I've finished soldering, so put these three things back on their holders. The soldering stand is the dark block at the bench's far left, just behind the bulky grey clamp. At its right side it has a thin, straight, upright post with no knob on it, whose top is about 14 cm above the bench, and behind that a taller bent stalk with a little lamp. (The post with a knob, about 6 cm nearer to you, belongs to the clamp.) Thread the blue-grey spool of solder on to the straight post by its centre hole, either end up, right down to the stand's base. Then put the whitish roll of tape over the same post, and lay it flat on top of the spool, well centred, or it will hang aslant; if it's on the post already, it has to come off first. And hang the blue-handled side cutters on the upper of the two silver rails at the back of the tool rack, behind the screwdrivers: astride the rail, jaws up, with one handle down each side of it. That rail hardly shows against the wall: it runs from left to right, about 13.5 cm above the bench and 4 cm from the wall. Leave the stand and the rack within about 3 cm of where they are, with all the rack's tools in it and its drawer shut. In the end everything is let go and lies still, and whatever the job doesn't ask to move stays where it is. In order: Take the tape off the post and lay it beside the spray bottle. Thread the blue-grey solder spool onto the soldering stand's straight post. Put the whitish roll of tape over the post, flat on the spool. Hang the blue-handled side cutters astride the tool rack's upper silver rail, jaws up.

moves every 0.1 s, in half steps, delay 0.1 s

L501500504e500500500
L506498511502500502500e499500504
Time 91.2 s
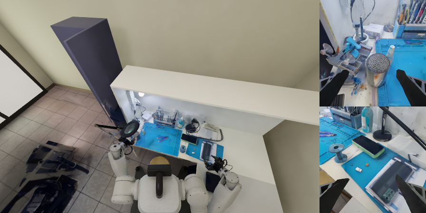C550 R599777339472558576593498536082e564760234 L423777389524557579596498473083e437772271

L513494524506502501500e498500509
L522492536509504502500e495500513
L528490547511504504500e493498518
L536484556513504504500e494498522
L541482561515502501500e493498524
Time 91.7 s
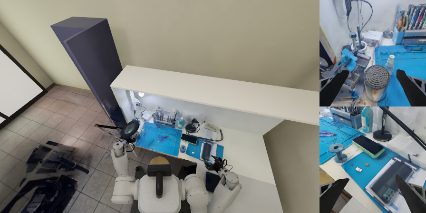C550 R599777339472558576593498536082e564760234 L428775398524551583596502471083e436772275

L546480566516502501500e491496526
L550482567516500501500e489496529
L553480569516498499500e490494531
L554482567516498497500e490494533
L552484565516496497500e488492533
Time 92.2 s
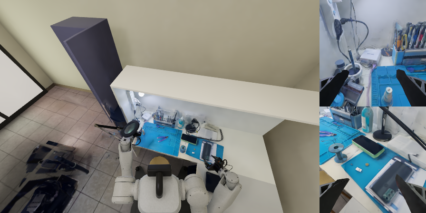C550 R599777339472558576593498536082e564760234 L439770414523538589596505473083e435771281

L549490560513492495500e488492533
L546496554509490496500e488490533
L539502549507488496500e489490535
L531508543505486495500e488488533
L524520536501484496500e488488531
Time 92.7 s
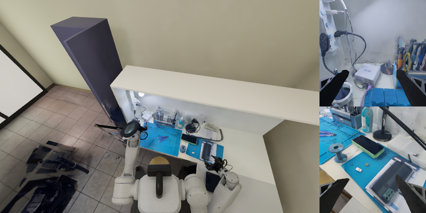C550 R599777339472558576593498536082e564760234 L449769428515528595599503484083e432769289

L516526529499482496500e490488531
L509532523497482496500e489488529
L501536516496480499500e491488526
L494540509494480499500e491488524
L491538504492482500500e492490520
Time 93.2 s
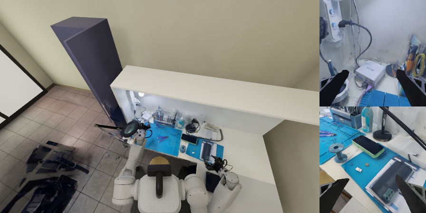C550 R599777339472558576593498536082e564760234 L451777434498530595600498503083e430766295

L486536501492482502500e491490518
L485530499495484503500e493492516
L487528496495488503500e494494511
L487520498496492501500e496494509
L492510500e497496505
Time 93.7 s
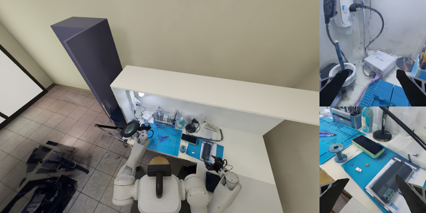C550 R599777339472558576593498536082e564760234 L448786434484535592599499517083e428764299

L494504499e498498502
hold
hold
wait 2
L491508508494494499460
L485514515489490498460
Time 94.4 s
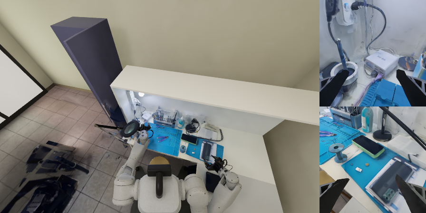C550 R599777339472558576593498536082e564760234 L446787434483537591598500519076e428764300

L485506526491488498460
L483506526491488498470
L483508526491490496483
L483508526491490496494
L481508526489488496500
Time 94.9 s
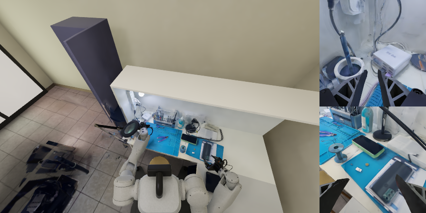C550 R599777339472558576593498536082e564760234 L442791439475545586596500528022e433761307

L483506528489488496500
L483504528491488496500
L485506526491490496500
L485510526489490496500
L485510526489490498500
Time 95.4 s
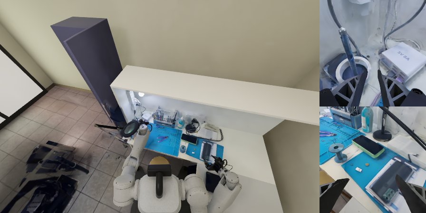C550 R599777339472558576593498536082e564760234 L436796444468555577593501537022e438756316

L487508525491490498500
L487510525493490495500
L492514522495494497500
L498518519
L500520512
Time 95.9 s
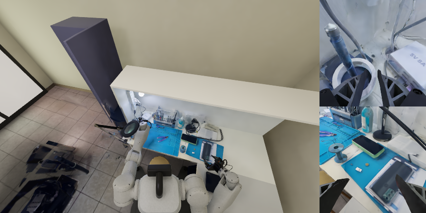C550 R599777339472558576593498536082e564760234 L432801449464560571590502544022e443748325

L500520508
L503510505
L505500503
L505498503
L505498503
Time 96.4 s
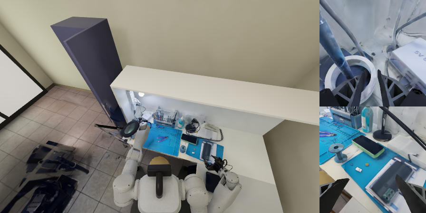C550 R599777339472558576593498536082e564760234 L431804451463561571590502544022e445745327

L505498503
L504498501
hold
hold
hold
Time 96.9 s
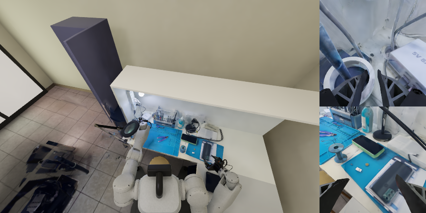C550 R599777339472558576593498536082e564760234 L432803451464560571590502544022e445745328

hold
L500502500500500500494
L500500500500500500494
L500498500500500500489
L502498502500500500490
L500500500500500500492
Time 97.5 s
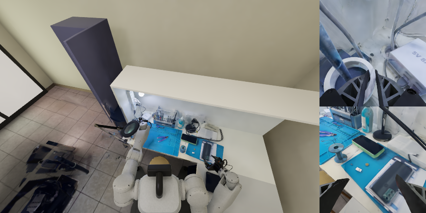C550 R599777339472558576593498536082e564760234 L432804451464560571590502544014e445745328

L500500500500500500495
L500502500500500500495
L498502500500500500504
L500500498
L500500498
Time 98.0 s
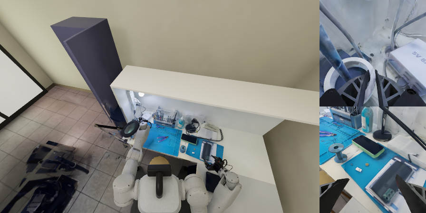C550 R599777339472558576593498536082e564760234 L432803451464560571590502544013e445745328

hold
L496502501
hold
L503484495
L508468490
